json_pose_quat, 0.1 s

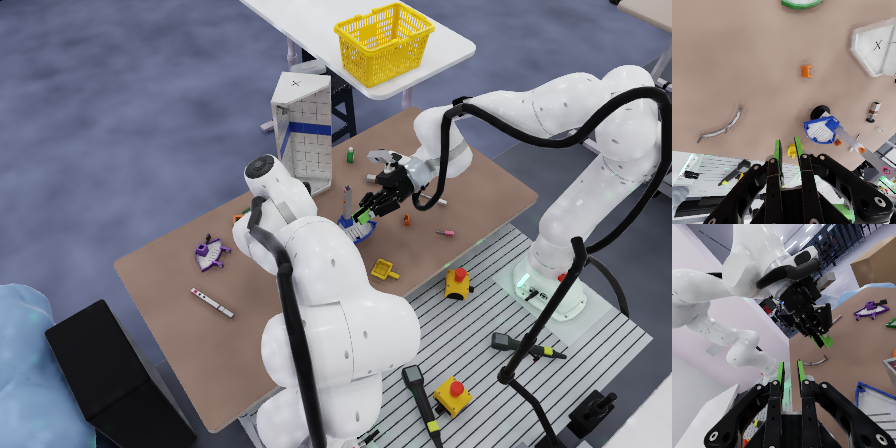R 320 56 218, -7 99 -12, 83 -1 -56, 25. L 382 175 146, -4 -30 -95, 63 -74 21, 26. Camera -274 578 1171, 50 -38 -78, -60 -80 0
{"right": {"position": [0.320, 0.056, 0.218], "rotation": [0.595, -0.650, -0.374, -0.289], "gripper": 0.025}, "left": {"position": [0.382, 0.175, 0.146], "rotation": [0.139, 0.931, 0.330, -0.068], "gripper": 0.026}}

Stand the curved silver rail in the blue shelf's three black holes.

{"right": {"position": [0.318, 0.056, 0.217], "rotation": [0.589, -0.652, -0.371, -0.301], "gripper": 0.026}, "left": {"position": [0.367, 0.205, 0.132], "rotation": [0.106, 0.958, 0.264, -0.045]}}
